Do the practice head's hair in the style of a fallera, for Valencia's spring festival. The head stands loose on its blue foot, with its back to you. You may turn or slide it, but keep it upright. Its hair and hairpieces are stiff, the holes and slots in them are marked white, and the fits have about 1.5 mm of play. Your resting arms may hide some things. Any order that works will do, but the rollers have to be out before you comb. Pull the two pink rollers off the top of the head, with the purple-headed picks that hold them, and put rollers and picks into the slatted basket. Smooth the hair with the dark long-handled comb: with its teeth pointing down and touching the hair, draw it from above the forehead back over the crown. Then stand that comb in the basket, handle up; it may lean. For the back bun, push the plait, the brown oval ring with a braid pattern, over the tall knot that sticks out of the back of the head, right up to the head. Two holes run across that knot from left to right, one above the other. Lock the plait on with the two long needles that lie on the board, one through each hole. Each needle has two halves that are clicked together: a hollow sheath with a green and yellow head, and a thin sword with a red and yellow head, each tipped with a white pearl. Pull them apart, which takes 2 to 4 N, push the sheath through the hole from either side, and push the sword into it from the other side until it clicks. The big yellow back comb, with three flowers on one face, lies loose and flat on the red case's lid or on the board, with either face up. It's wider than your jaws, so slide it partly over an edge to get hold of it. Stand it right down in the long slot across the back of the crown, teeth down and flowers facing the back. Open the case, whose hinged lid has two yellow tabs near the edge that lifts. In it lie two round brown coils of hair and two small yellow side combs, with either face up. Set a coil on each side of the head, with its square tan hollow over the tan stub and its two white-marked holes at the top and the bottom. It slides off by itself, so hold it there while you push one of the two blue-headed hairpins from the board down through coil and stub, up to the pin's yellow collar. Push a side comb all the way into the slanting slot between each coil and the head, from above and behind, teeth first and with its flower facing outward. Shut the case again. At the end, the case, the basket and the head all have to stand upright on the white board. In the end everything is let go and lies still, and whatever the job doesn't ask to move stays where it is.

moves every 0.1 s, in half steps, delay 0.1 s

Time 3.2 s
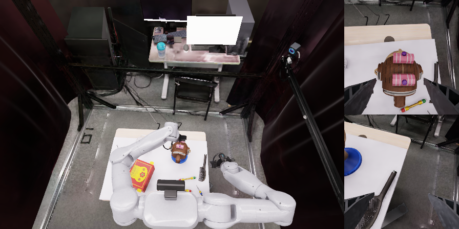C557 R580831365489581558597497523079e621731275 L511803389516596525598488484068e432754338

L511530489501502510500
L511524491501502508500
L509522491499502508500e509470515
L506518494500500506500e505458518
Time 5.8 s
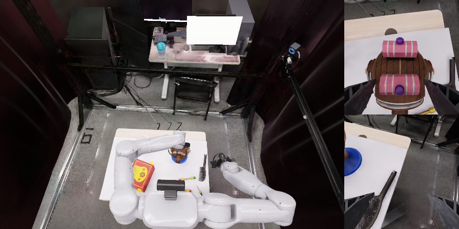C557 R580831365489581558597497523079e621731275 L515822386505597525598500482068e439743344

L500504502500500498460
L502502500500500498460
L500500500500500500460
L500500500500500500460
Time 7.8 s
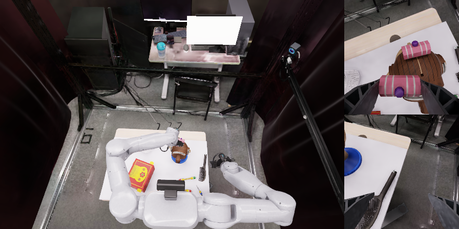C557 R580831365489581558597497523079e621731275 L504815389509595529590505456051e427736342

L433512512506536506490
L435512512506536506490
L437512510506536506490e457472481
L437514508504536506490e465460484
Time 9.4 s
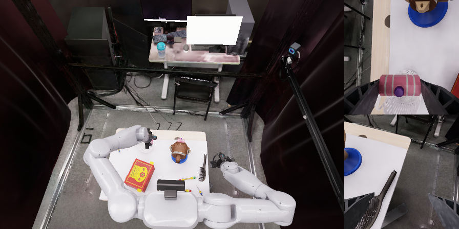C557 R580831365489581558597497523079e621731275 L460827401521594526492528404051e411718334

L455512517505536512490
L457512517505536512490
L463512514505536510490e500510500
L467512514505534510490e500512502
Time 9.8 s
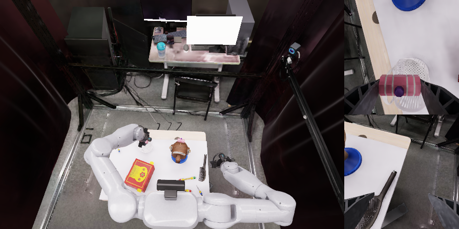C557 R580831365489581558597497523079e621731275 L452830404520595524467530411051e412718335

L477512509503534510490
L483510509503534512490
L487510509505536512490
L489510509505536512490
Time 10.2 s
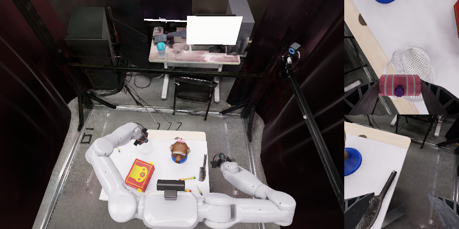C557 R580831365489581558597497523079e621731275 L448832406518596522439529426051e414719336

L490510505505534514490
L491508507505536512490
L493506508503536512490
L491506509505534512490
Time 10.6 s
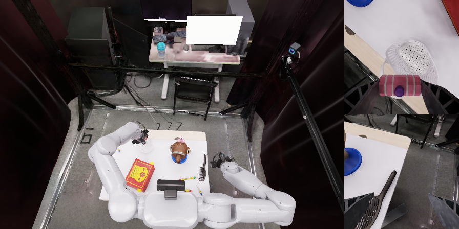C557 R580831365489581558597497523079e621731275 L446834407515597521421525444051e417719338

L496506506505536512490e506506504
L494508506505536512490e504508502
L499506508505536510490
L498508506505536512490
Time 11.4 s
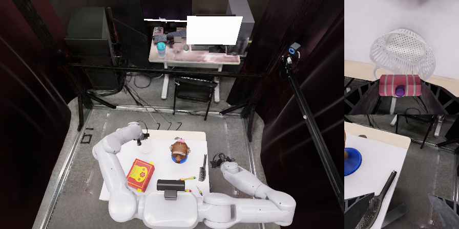C557 R580831365489581558597497523079e621731275 L444837410508597523401510495051e422720341

L498508506503536512490
L495510508505536512490
L496512504505536512490
L498512506505536512490e506508502
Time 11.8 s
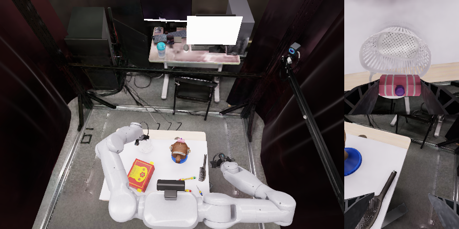C557 R580831365489581558597497523079e621731275 L443838411505597524402500522051e425720342

L498516506505536512490e506512502
L500520504505534510490
L498536504503530510490
L498548502501526510490
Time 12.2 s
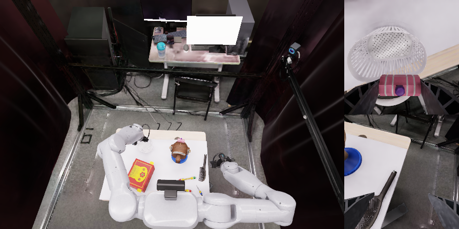C557 R580831365489581558597497523079e621731275 L442842413503596527412490546051e427723343

L500562500502514506490
L500562498
L500548494
L502538498
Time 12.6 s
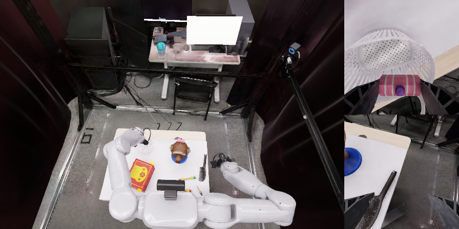C557 R580831365489581558597497523079e621731275 L441854413502596528417486554051e431732344

L504534500
L504532498
L504518498
L504514500
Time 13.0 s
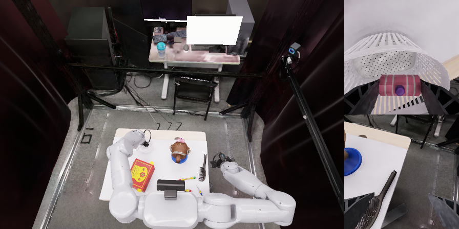C557 R580831365489581558597497523079e621731275 L441860413502596528417486554051e433738344

L504514502
L504516500
L504514500
L504512500
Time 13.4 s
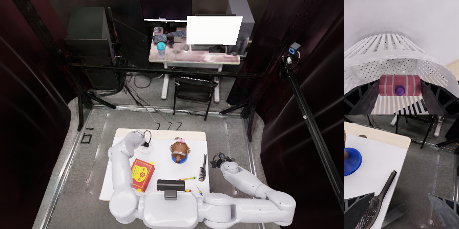C557 R580831365489581558597497523079e621731275 L441862413502596528417486554051e434740343

L504512500
L504512500
L504508500
L504504500
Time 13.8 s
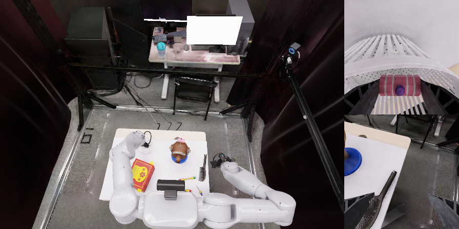C557 R580831365489581558597497523079e621731275 L441864413502596528417486554051e435743343

L504500500
L504500500
L504500500
L504500500
L504500500
L504500500
hold
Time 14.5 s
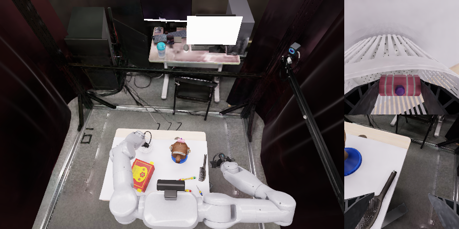C557 R580831365489581558597497523079e621731275 L441865413502596528417486554051e435743343

hold
hold
L500500500500500500514
L500500500500500500508
L500500500500500500505
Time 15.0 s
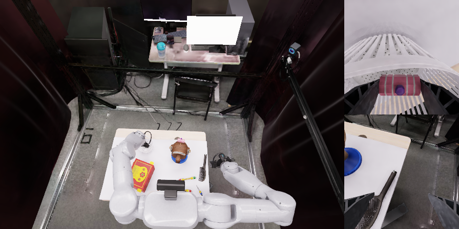C557 R580831365489581558597497523079e621731275 L442865413502596528417486554056e435743343

hold
hold
hold
hold
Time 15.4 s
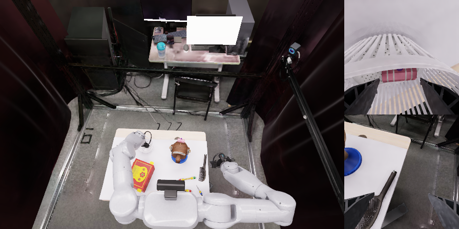C557 R580831365489581558597497523079e621731275 L442865413502596528417486554058e435742343

L500476500
L500452500
L498436506
L496436506
L494436502
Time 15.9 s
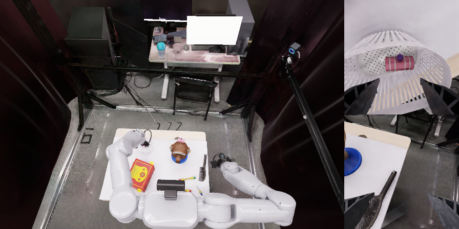C557 R580831365489581558597497523079e621731275 L443856413503596528417487554058e432734344

L494436502
L510426497500496498510
L527414492502494498510
L551406487506492496506
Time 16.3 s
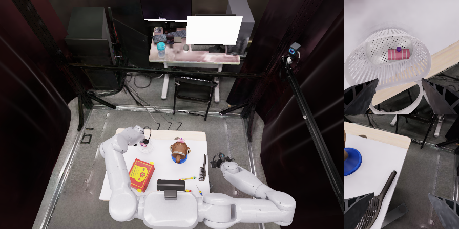C557 R580831365489581558597497523079e621731275 L444843412502596528416487553065e428722343

L565402480507490492500
L576408477507486490500e473442478
L578412479507480490500e477454478
L580434479505482490500
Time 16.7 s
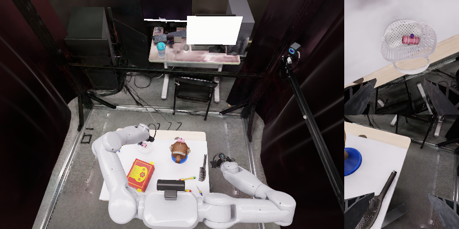C557 R580831365489581558597497523079e621731275 L457825408503594533411488543068e424709340

L571452485505486492500
L567464486503488492500
L545476493500492494500
L545478493500492496500
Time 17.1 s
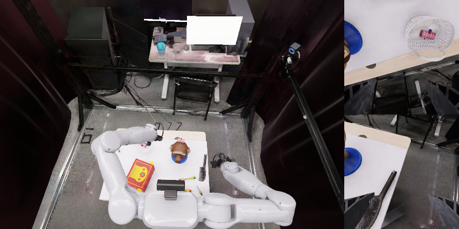C557 R580831365489581558597497523079e621731275 L470816404505594535406493533068e425705339

L557476490500488496500
L573472489500488494500
L549480493500492496500e514504507
L549488493500496498500e517510509
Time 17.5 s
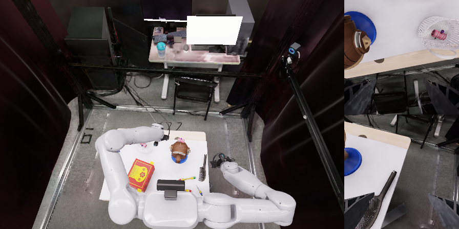C557 R580831365489581558597497523079e621731275 L481811403505593535403495525068e430704341

L561496490496494498500
L575496489498494496500
L550496495
L549504493498498500500
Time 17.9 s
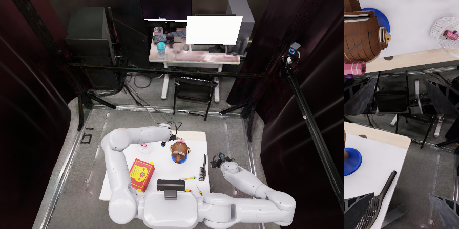C557 R580831365489581558597497523079e621731275 L493810401505594535402498521068e436705343

L558510496498496500500
L571512493498498498500
L548510495
L540510499e526524508
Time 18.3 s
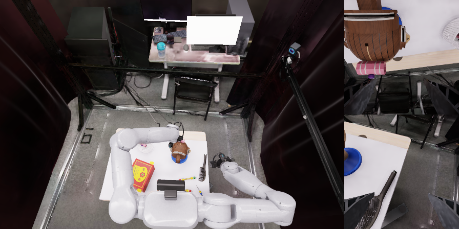C557 R580831365489581558597497523079e621731275 L504812399505594534402499519068e444708345

L536510498500496500500e524524508
L536510496
L528508498
L522506499
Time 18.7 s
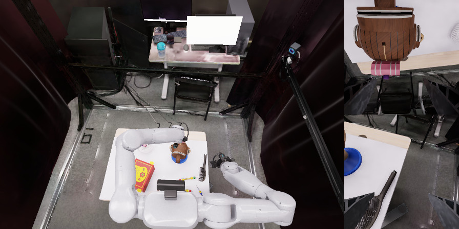C557 R580831365489581558597497523079e621731275 L511813399505594534402499518068e449712346

L518506499
L514504499
L510504499
L510504499
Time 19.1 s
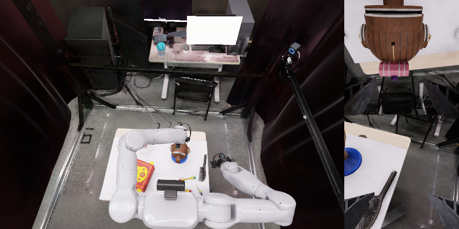C557 R580831365489581558597497523079e621731275 L515814399505594534402499518068e453713347

L510504499
L512504501
L508502501
hold
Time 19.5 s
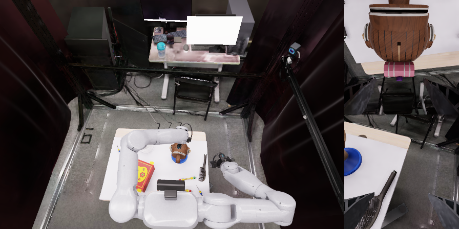C557 R580831365489581558597497523079e621731275 L517815399505594534402499518068e454714347

hold
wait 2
L500516504
L500528506
L498532504
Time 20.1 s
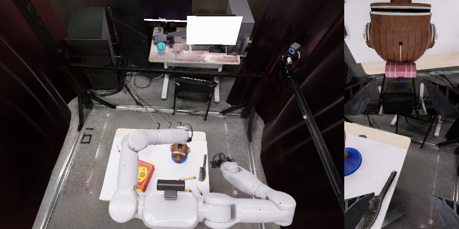C557 R580831365489581558597497523079e621731275 L518817399505594534402499518068e455716347

L498528504
L500518504
L498514504
L498514504
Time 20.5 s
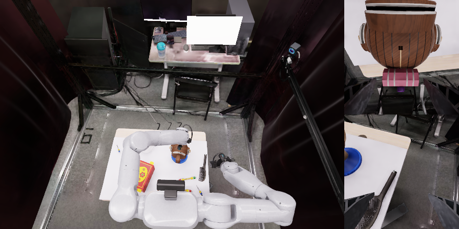C557 R580831365489581558597497523079e621731275 L518821400505594534402499517068e457719347

L498514502
L500514502
L500514502
L498514502
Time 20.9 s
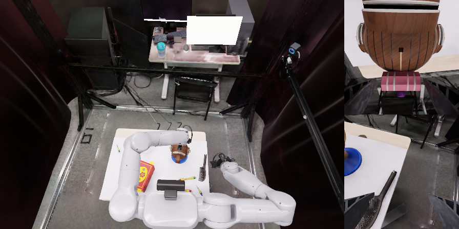C557 R580831365489581558597497523079e621731275 L518824400505594534402499517068e457720347

L498510502
L498504502500500500460
L498502502500500500460
L498500502500500500460
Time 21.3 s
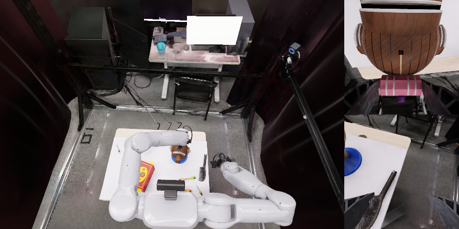C557 R580831365489581558597497523079e621731275 L518825400505594533402499517053e458721347

L498500500500500500460
L498500500500500500460
L498500500500500500460
hold
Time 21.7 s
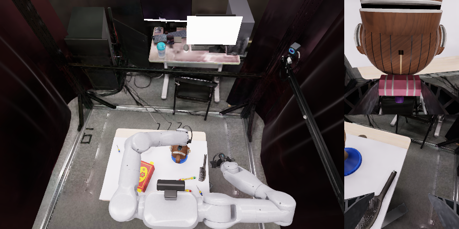C557 R580831365489581558597497523079e621731275 L518825400505594533402499517051e458721347

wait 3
L501492508
L503482514
L504472524
L508466529
L476478526498500500490
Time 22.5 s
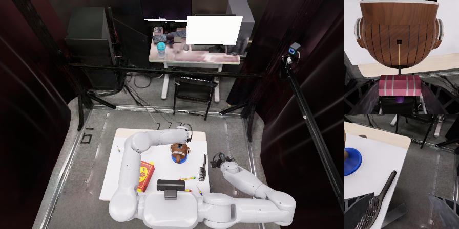C557 R580831365489581558597497523079e621731275 L518821404505594533402499518051e457720347

L447490521496500500490
L447498515
L447508507498498502490
L440516500496500502490
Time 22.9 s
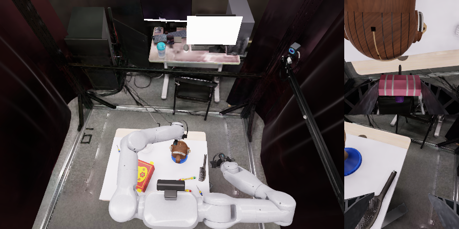C557 R580831365489581558597497523079e621731275 L510820406505595531401499517051e452718347

L426518501494498502490
L454510501e464508498
L454512501e464510498
L444518496494500500490
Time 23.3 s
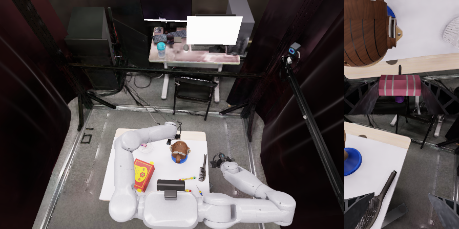C557 R580831365489581558597497523079e621731275 L498823406504596529401499517051e445719347

L426522497492498501490
L454514501
L454514499
L442518496496502500490
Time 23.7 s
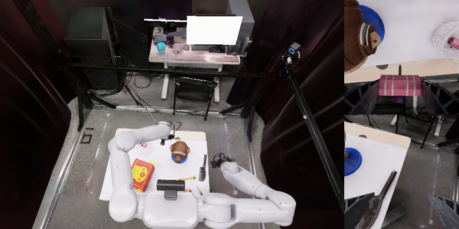C557 R580831365489581558597497523079e621731275 L488826406504597526401500516051e438719346

L424522499494498502490
L454512501
L454514501496500502490
L440518498494500500490
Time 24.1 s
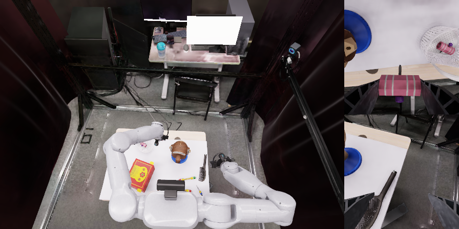C557 R580831365489581558597497523079e621731275 L477829406504597523401500516051e432720344

L422522501494498502490e457518487
L452514501e471516490
L458514499496498500490
L444516500
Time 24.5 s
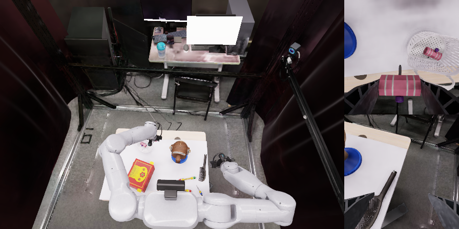C557 R580831365489581558597497523079e621731275 L466832406503598519401500516051e426722343

L422520501496496502490
L450514499
L454518501496498502490
L446528498
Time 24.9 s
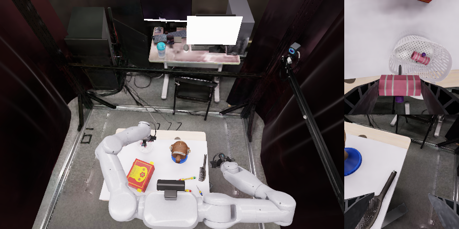C557 R580831365489581558597497523079e621731275 L454836406503599516401501516051e422724341

L432532500496498502490
L452548497
L470564500
L486548495
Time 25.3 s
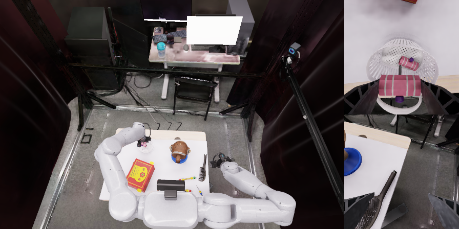C557 R580831365489581558597497523079e621731275 L445843406503599515401501515051e421728340

L494544498
L500548502
L500544496
L498538498
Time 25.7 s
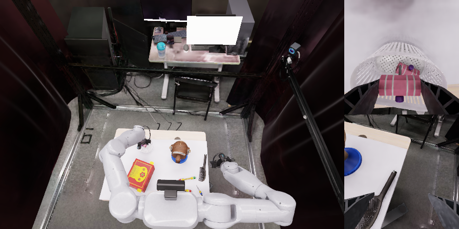C557 R580831365489581558597497523079e621731275 L444852406503599514401501515051e424735341

L498534502
L498532498
L500518498
L498516500
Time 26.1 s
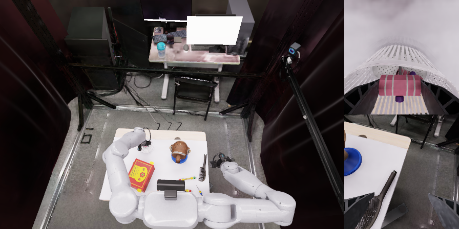C557 R580831365489581558597497523079e621731275 L444858406503599514401501515051e427740341

L500516502
L500516500
L500514500
L498514500
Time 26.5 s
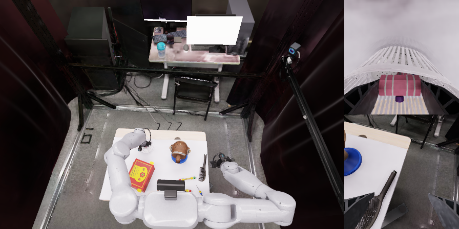C557 R580831365489581558597497523079e621731275 L444861406503599514401501515051e428742341

L498514498
L500514500
L500510500
L500506500
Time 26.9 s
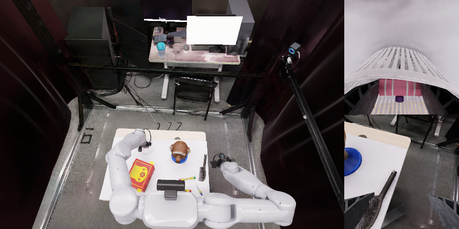C557 R580831365489581558597497523079e621731275 L444863406503599514401500515051e429744341

hold
hold
hold
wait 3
L498500498498500500514
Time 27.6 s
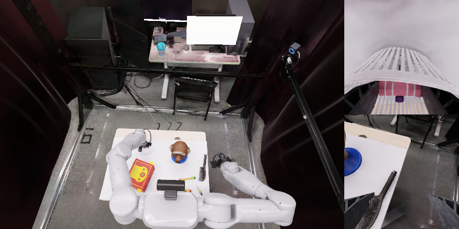C557 R580831365489581558597497523079e621731275 L444863406502599515401500515051e430745341

L500500498498500500508
L500500502500500500505
hold
hold
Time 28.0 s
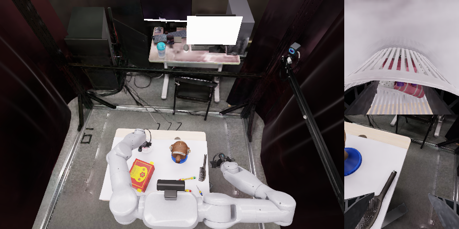C557 R580831365489581558597497523079e621731275 L444863406503599514401500515059e430745341

hold
hold
L500476500
L500452498
L500438504
